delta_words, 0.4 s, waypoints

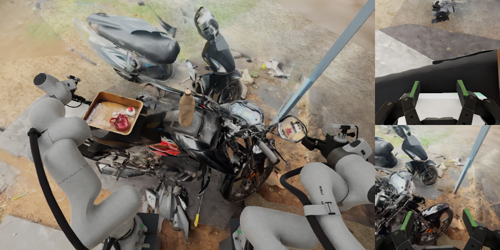R 544 751 444, 4 53 84, 100 -4 -3, 91. L -673 1052 859, 6 93 37, 96 5 -27, 72. Camera 1950, 1 84 54, 100 -2 0

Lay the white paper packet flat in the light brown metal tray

L left 1 down 2 near 23 tipnear 1 close 1
